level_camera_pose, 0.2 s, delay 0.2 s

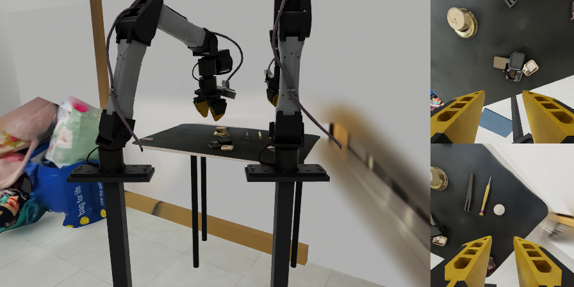R 237 171 1175, 3 97 24, 97 -8 21, 33. L -16 202 1093, 7 99 14, 62 7 -78, 58. Camera 312, 0 27 96, 100 0 0
R559543544503597524597492521033 L496551523507599514562507422058

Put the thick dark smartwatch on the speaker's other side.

R565539536506597524597489523034 L504557524507599509551504414058
